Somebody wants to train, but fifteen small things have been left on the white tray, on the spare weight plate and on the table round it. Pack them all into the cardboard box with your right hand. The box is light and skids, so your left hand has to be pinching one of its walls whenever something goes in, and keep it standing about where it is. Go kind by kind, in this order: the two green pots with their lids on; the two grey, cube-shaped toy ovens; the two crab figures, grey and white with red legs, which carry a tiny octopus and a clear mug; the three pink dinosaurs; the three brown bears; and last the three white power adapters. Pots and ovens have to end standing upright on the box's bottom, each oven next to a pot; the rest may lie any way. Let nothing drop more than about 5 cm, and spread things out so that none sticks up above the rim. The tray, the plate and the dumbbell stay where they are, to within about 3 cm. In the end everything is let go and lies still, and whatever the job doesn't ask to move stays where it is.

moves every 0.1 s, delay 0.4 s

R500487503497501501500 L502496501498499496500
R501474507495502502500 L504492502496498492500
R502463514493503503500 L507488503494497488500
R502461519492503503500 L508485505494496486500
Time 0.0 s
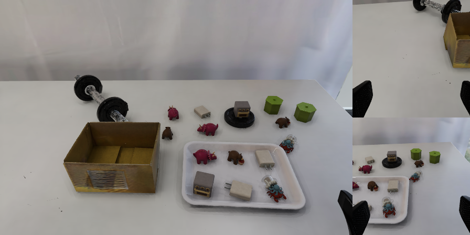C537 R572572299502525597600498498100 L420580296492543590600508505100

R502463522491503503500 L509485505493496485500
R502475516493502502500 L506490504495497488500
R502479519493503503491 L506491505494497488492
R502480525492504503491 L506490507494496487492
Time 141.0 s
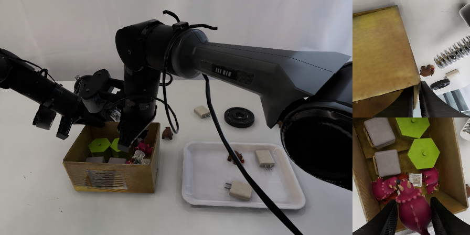C537 R479586344481595525523480595036 L454594366565574517505473596006

R495518501
R496518501
R496517500
R496517500
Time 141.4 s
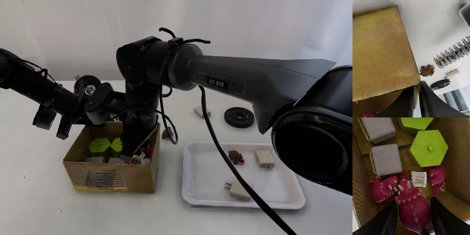C537 R479592344483596524523481595036 L454594366565574517505473596006

R496517500
R496515501
R497512501500500500514
R497509500500500500509
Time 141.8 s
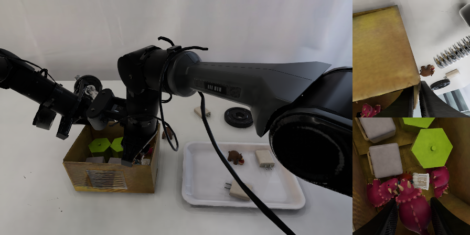C537 R479595344483596524523481595036 L454594366565574517505473596006

R497508500
R497508500
R497508500
R497507500
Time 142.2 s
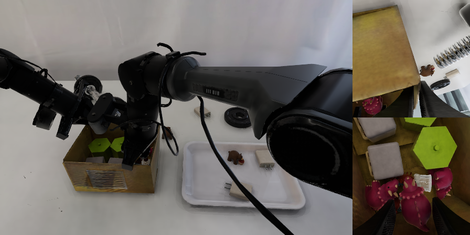C537 R479597344483596524523481595043 L454594366565574517505473596006

R498505500
R499503500
hold
hold
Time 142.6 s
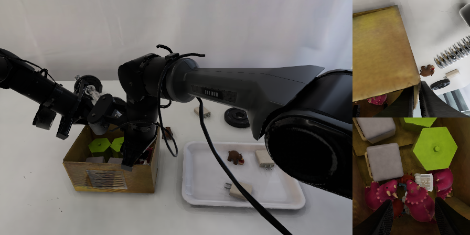C537 R478598344482596524523481595046 L454594366565574517505473596006

hold
R500487498
R500475496
R504456498502500502500
R508439502503501503500
R522448505502504503500
R537466507500507502500
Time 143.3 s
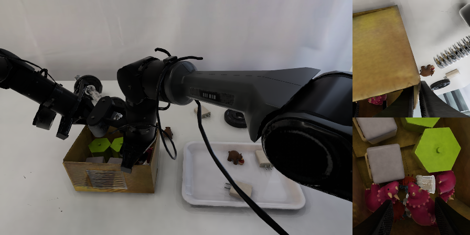C537 R478598344483596524523481595046 L454594366565574517505473596006

R546483506497509500500
R549495505497509501500
R547497504498509502500
R545497505500509504500
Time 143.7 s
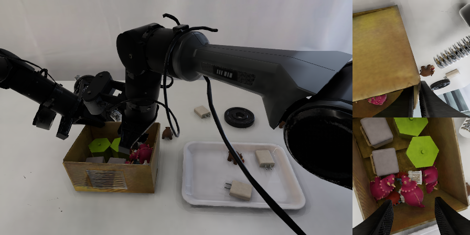C537 R482583345480594527526478594046 L454594366565574517505473596006

R542499506501509505500
R542502506501510505500
R541504506501510505500
R541507506501510505500
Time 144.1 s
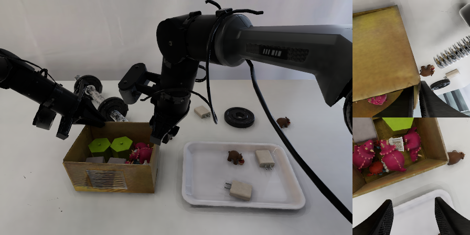C537 R497583346484595526535481592046 L454594366565574517505473596006

R540509506501510505500
R540510506501510505500
R538511506501510505500
R534511506501509504500
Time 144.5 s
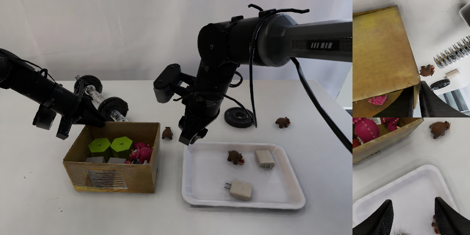C537 R511586348484595528546482587046 L454594366565574517505473596006

R529509505501508504500
R524507505502507504500
R517503504502505503500
R513501504502504503500
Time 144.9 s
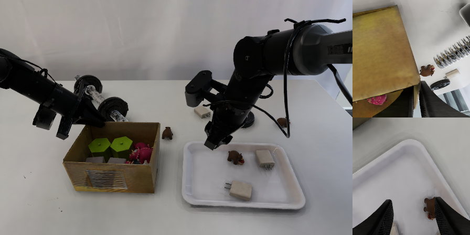C537 R525591349484594529556485581046 L454594366565574517505473596006

R511500503501503502500
R511500502501503502500
R510500502501503502500
R509500502501502502500
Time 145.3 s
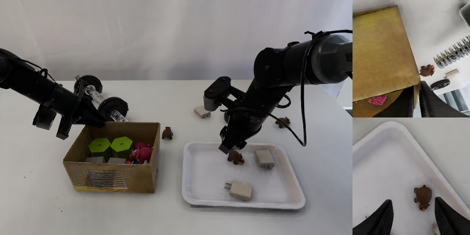C537 R533595351484594531563486576046 L454594366565574517505473596006

R508499502501502502500
R508499502501502502500
R507498502501502502500
R505497502
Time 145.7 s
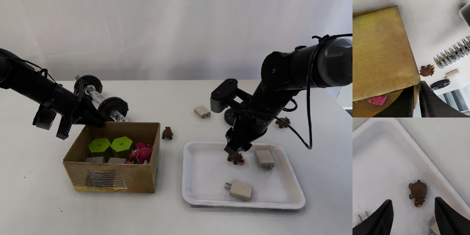C537 R535597351484594531565486575046 L454594366565574517505473596006

R502496501
R501496501
R501496501
R501495501
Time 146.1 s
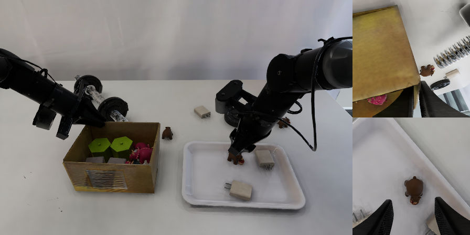C537 R538598351484594531566487574046 L454594366565574517505473596006

R501496501
R500498501
hold
hold
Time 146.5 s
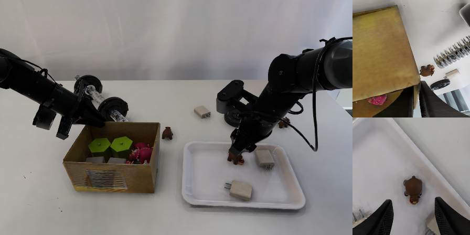C537 R538597351484593532567487573046 L454594366565574517505473596006

hold
R500506502497501503500
R500512504495501505500
R500523507493501507500
R498529507492501507500
R497530506492501506500
